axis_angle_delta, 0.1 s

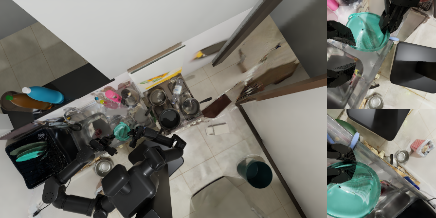R 269 -112 119, 22 49 -84, 84 34 42, 7. L 332 -2 222, -3 -7 -100, -22 97 -7, 46. Camera 136 -428 1480, 7 -6 -100, -68 -73 0

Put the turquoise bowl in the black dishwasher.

right position: 0.3 0.6 0.4; rotation: 0.72 -0.60 0.35 0.6; gripper: 0.1
left position: -1.3 -1.3 -0.8; rotation: -0.50 0.74 -0.45 3.2; gripper: 4.5
